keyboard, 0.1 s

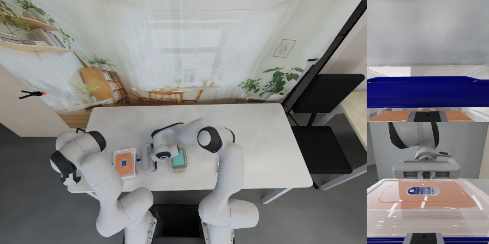R -309 1189 505, -94 32 -15, -16 0 99, 0. L -491 1196 477, 94 31 16, -17 0 99, 0. Camera 1255, -1 82 57, 100 1 0

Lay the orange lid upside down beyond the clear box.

R> a3 s1 L> d3
